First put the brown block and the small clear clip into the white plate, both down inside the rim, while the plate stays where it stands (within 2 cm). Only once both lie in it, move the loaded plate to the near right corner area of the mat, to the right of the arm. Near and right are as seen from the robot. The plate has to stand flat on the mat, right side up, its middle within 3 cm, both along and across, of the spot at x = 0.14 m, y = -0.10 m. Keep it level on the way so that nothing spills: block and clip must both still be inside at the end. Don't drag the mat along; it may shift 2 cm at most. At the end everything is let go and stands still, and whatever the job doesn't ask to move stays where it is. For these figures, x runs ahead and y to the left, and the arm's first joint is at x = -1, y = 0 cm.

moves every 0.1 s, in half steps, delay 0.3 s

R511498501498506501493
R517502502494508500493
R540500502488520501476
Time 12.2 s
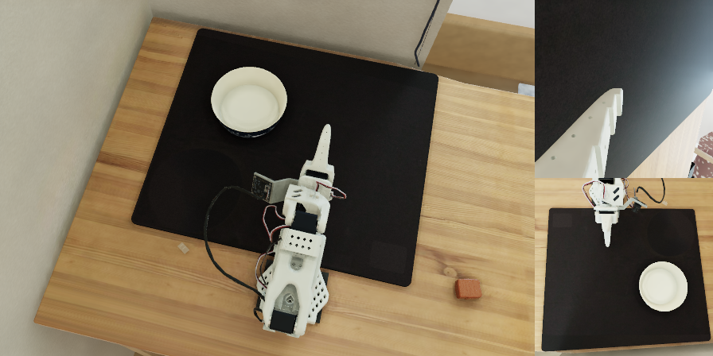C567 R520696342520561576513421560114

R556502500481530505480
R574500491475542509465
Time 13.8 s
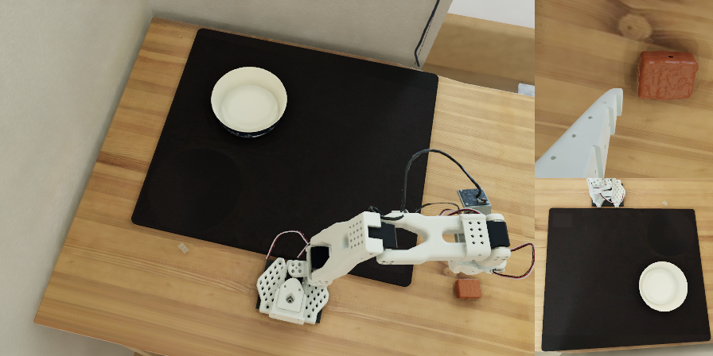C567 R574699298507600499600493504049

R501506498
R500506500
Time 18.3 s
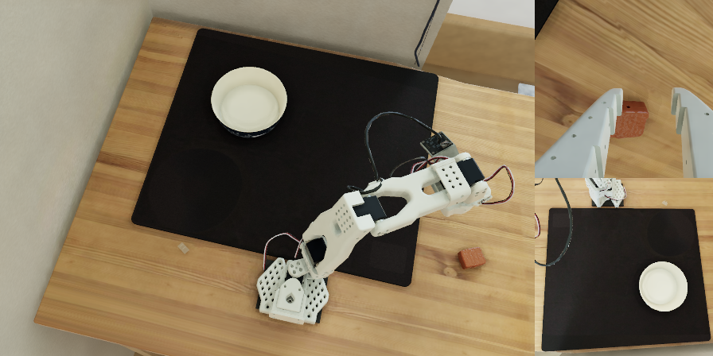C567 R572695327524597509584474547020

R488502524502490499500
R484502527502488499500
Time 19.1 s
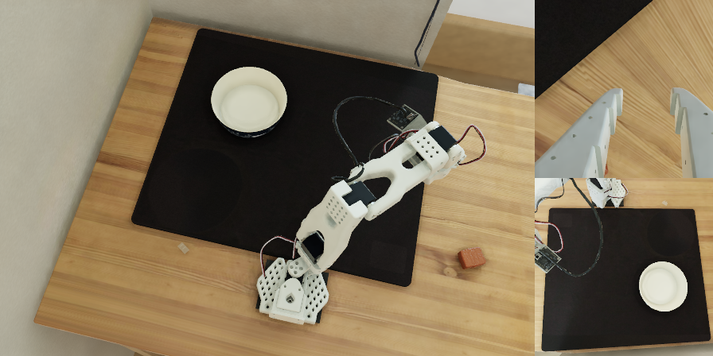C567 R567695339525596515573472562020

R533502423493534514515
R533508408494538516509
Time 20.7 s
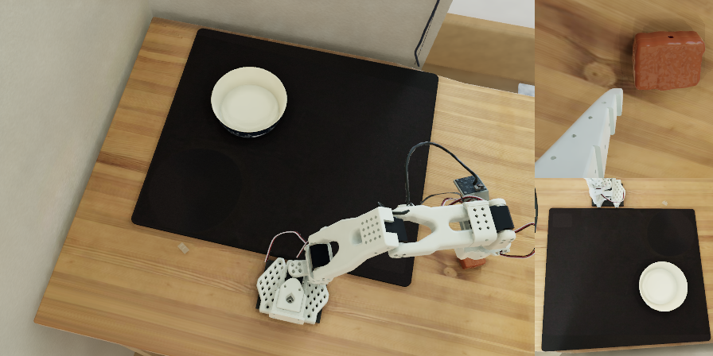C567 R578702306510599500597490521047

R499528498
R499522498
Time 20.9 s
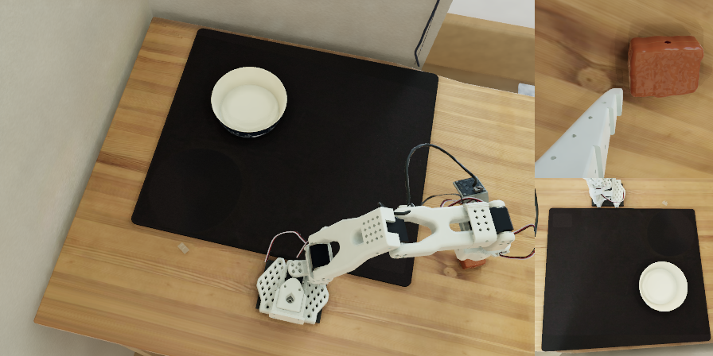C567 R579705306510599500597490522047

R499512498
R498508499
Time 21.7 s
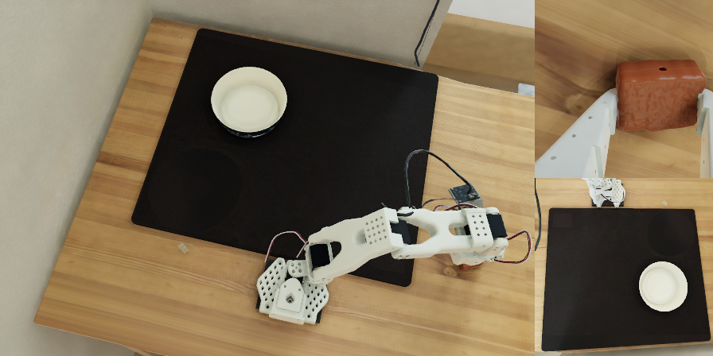C567 R579710306510599500597490523029

R499486498500500500490
R500470500
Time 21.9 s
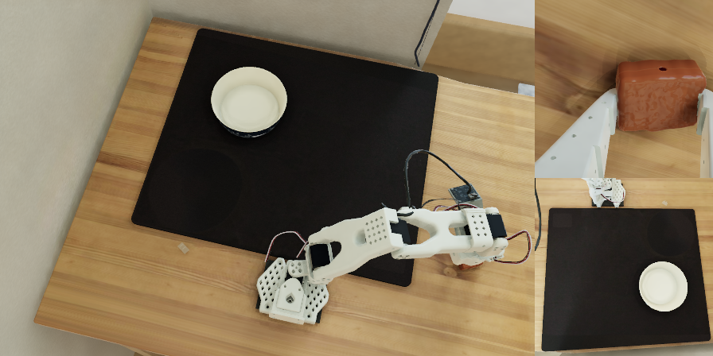C567 R579710306510600500597490523029

R502458501
R506452500
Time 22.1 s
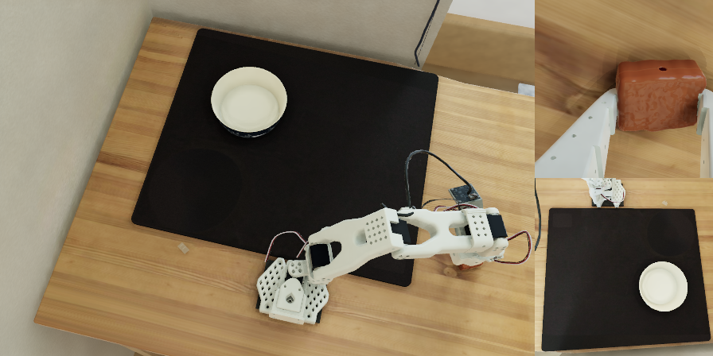C567 R579710306509600500597491523029

R504470501
R504488501
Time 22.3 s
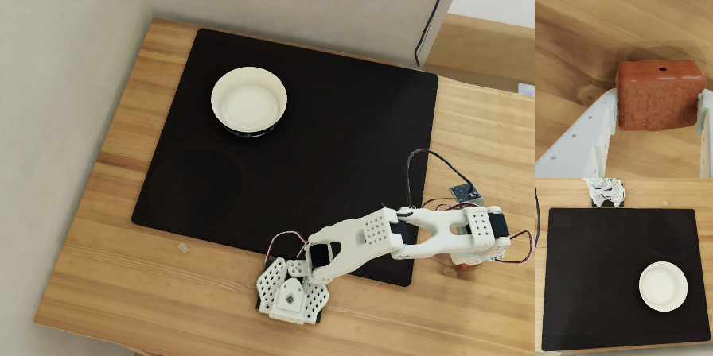C567 R578708306507600499597493523029

R502496501
R502496501
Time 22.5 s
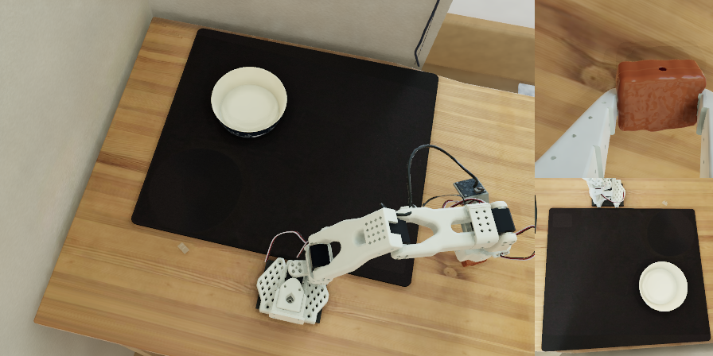C567 R578704306508600500597493523029

R502496501
hold
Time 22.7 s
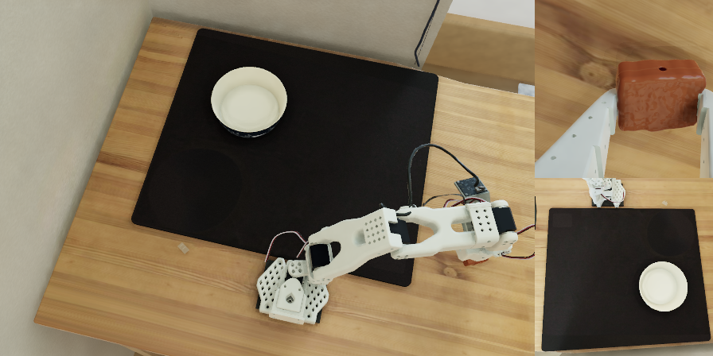C567 R578703306508600500597492523029

hold
hold
hold
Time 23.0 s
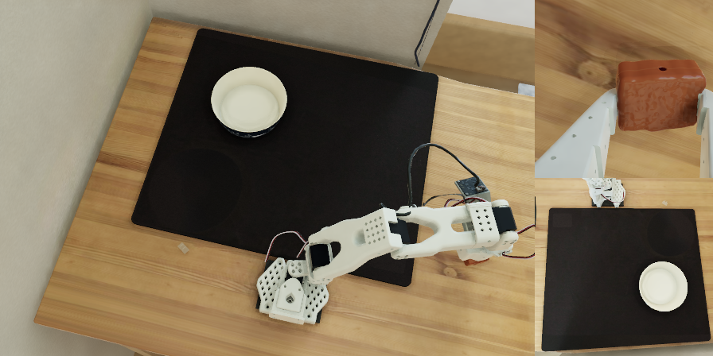C567 R579703306509600500597491523029

hold
hold
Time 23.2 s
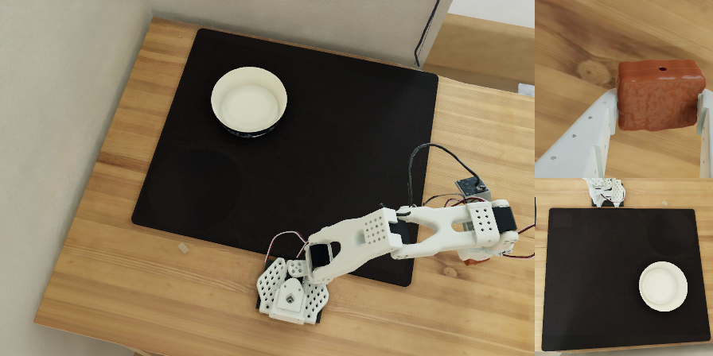C567 R579703306509600500597491523029

R500488515500494494490
R498476525501490489490
R495466545501482487490
R491462567503472487490
R481478586503464489490
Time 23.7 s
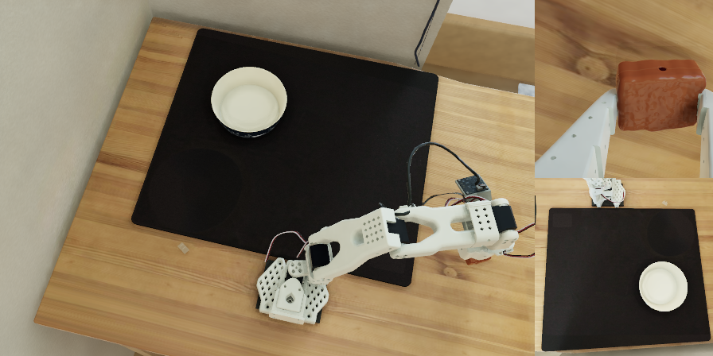C567 R579701306512599500597488523029

R475496600503458489490
R458504615504450491504
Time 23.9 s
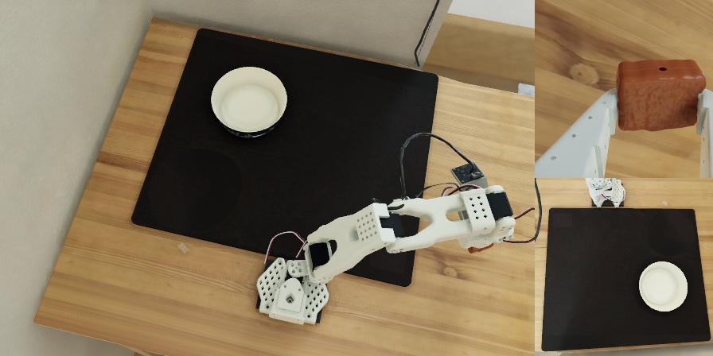C567 R579697312517599502594483530029

R444502623504446491500
R422502626506440490490
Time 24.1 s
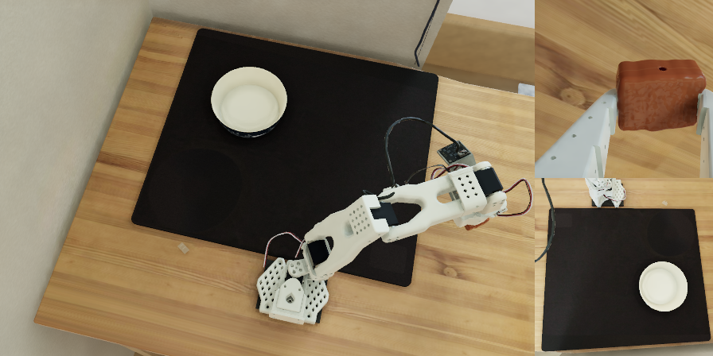C567 R577695321521598505588479543029

R406502622506438492490
R384502616505436495490
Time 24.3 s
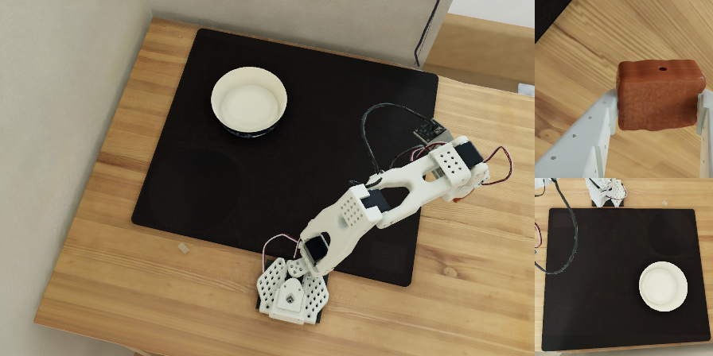C567 R572695334523597511578475558029

R369502607505434497504
R358502588505434497500
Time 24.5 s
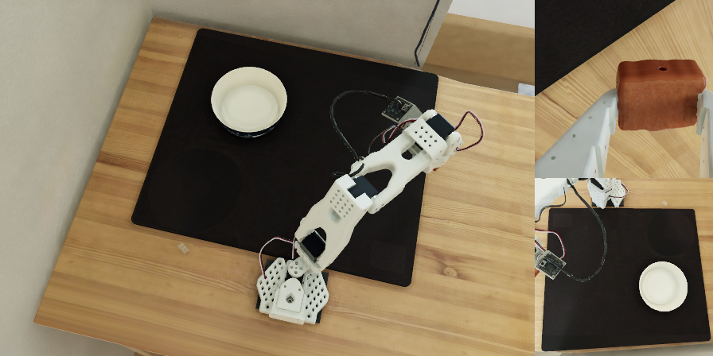C567 R563695347523596518562471573029

R352504575506436498490
R350504550502440499490
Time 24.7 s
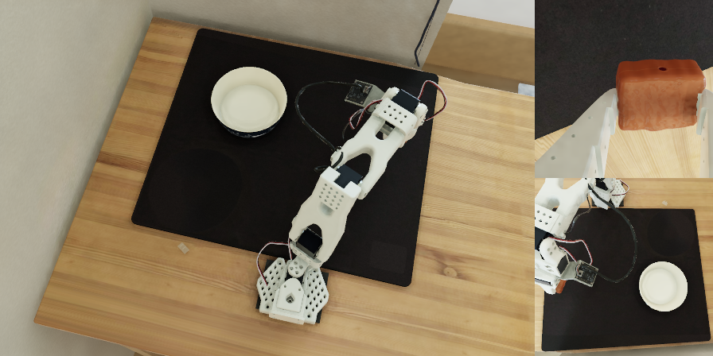C567 R551695359519595525543469585029

R352502533500442500504
R365506515498448501500
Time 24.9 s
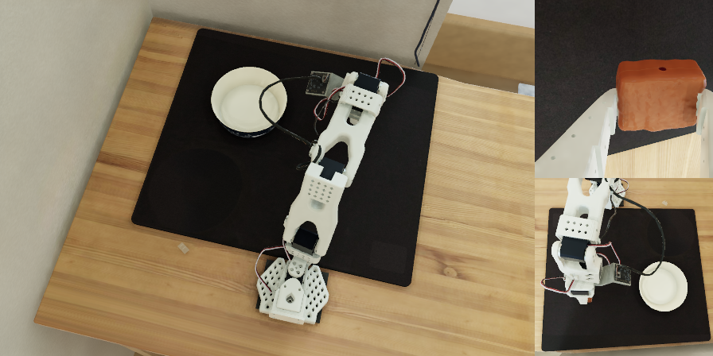C567 R536695368514594531521467592029

R374508503498452501490
R397524494496460499490
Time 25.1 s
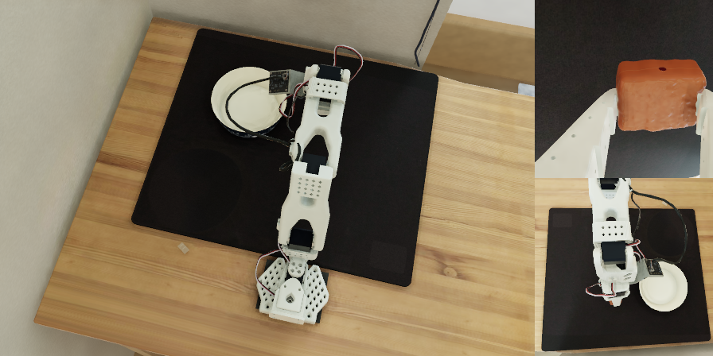C567 R520695373507594534500466594029

R413538490494466500504
R440544491493476498500
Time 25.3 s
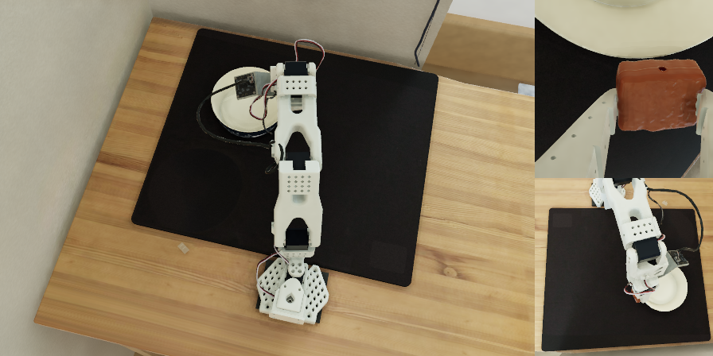C567 R506695375500594534483466593029

R454546490491482498490
R478534494491492498490
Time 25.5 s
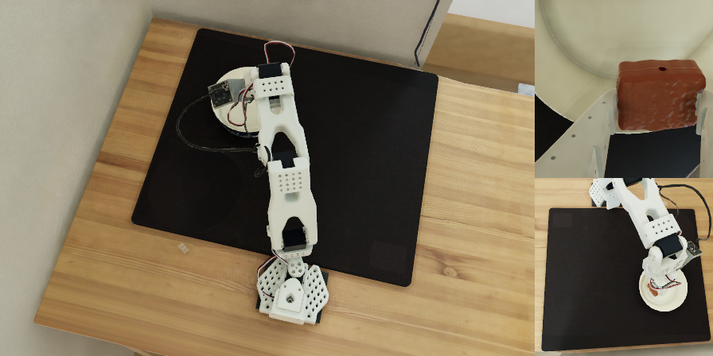C567 R496698374496595532471468590029

R489524497489496497504
R494508502496498499516
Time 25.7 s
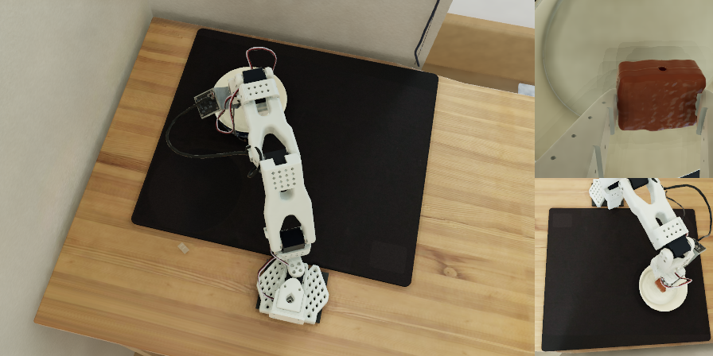C567 R490703373494596529464471589029

R496502499500498500516
R496502499500498500511
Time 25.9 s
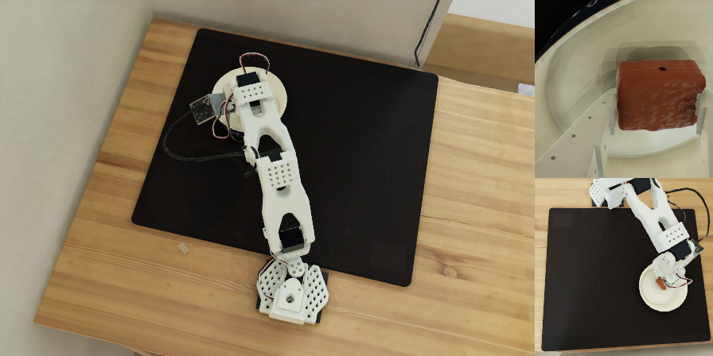C567 R489706372495597525461475589029

R496502499
R496502499
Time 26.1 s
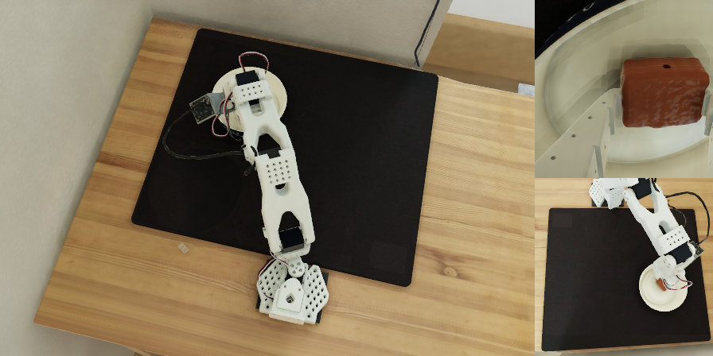C567 R489707373495597523461477589037

R495502497
R495500497
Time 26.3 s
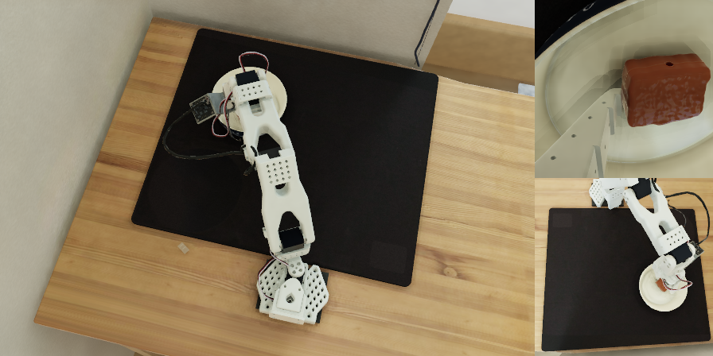C567 R489707373495597523461477589043

hold
hold
hold
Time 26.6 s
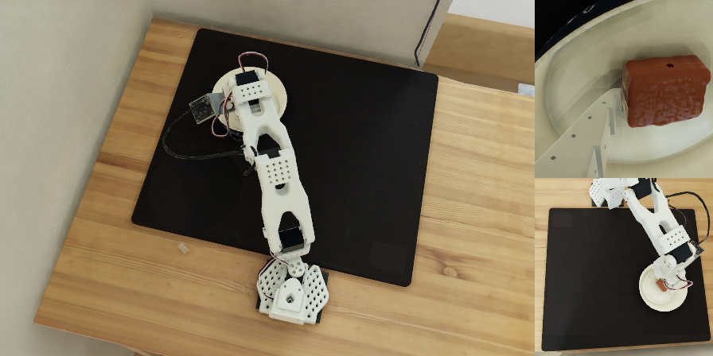C567 R488707372495597523461477589043

hold
R496482499509498502500
